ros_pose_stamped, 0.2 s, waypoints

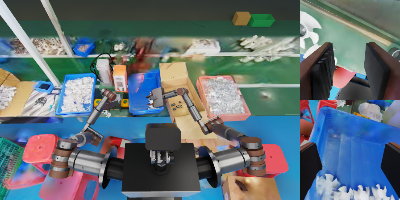R 533 48 161, 10 81 -58, 95 10 30, 58. L 525 360 55, 9 3 -100, 37 -93 1, 28. Camera -189 49 1273, 55 -1 -84, -1 -100 1
right_pose: {position: {x: 0.5327, y: 0.0476, z: 0.1613}, orientation: {x: -0.544, y: -0.703, z: -0.395, w: 0.232}}
right_gripper: {position: 0.0576}
left_pose: {position: {x: 0.5251, y: 0.3600, z: 0.0554}, orientation: {x: -0.981, y: -0.191, z: -0.047, w: 0.005}}
left_gripper: {position: 0.0277}

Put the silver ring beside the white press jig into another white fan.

right_gripper: {position: 0.0572}
left_pose: {position: {x: 0.5291, y: 0.3216, z: 0.0548}, orientation: {x: -0.997, y: -0.051, z: -0.051, w: 0.001}}
left_gripper: {position: 0.0269}
